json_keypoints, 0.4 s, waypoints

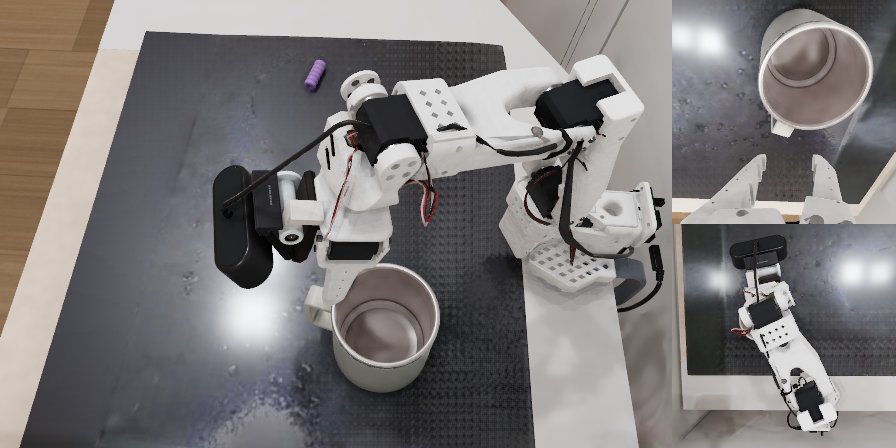R 206 98 139, 23 10 -97, -16 98 7, 33. Camera 175 272 558, 6 -45 -89, -100 -8 -3
{"arm": {"points": [178.4, 85.7, 255.1, 210.0, 72.2, 137.2, 201.4, 124.1, 140.7]}}

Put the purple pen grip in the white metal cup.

{"arm": {"points": [222.0, 0.9, 245.4, 244.1, -19.8, 126.3, 265.9, 27.8, 133.8]}}
